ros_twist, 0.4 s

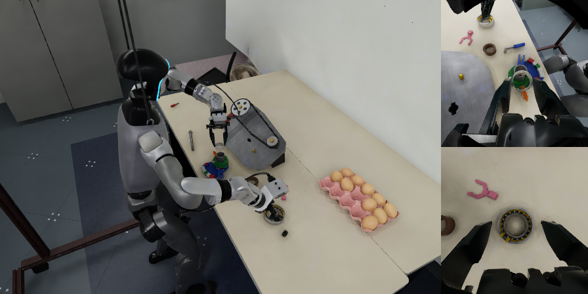R 319 -318 49, 64 3 -76, 1 -100 -2, 80. L 255 -2 92, -21 -73 -65, -97 25 2, 35. Camera -68 -805 863, 28 68 -67, 93 -38 0

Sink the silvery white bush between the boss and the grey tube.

right_twist: {linear: {x: 0.000, y: 0.000, z: 0.000}, angular: {x: 0.00, y: 0.00, z: 0.00}}
right_gripper: {position: 0.082}
left_twist: {linear: {x: -0.002, y: -0.003, z: 0.000}, angular: {x: -0.01, y: 0.01, z: 0.00}}
left_gripper: {position: 0.000}
